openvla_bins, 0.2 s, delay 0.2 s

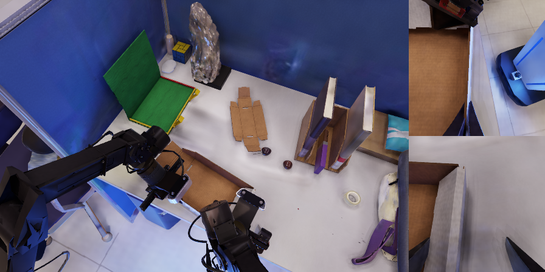R 101 223 709, 32 -4 95, 85 45 -27, 88. L -69 179 730, 57 71 42, -57 71 -42, 2. Camera 747, 0 -51 -86

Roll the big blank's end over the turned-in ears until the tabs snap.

128 128 128 127 127 127 255 127 128 128 128 128 128 0
